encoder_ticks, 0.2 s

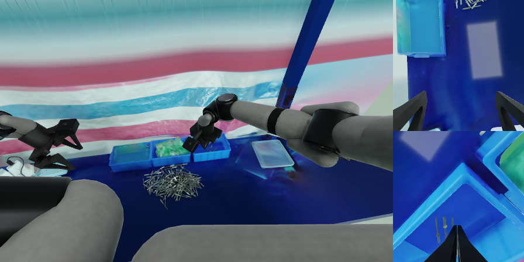R joints -45 1 -57 -53 -48 -12 -72, 550 25 37, -1 -1 -100, 60 80 -1, 1. L joints 19 112 6 -98 40 -22 -64, 416 426 150, 5 -46 -88, -99 -11 0, 73. Torso joints 658. Base. Camera 63 62 618, 70 0 -71, -1 -100 0
1534,2064,1404,1441,1507,1909,1225,1,2267,3322,2118,929,2503,1803,1319,73,658,0,0,2048

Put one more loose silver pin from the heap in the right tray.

1540,2054,1409,1459,1495,1903,1232,0,2267,3322,2118,929,2503,1803,1319,74,658,0,0,2048
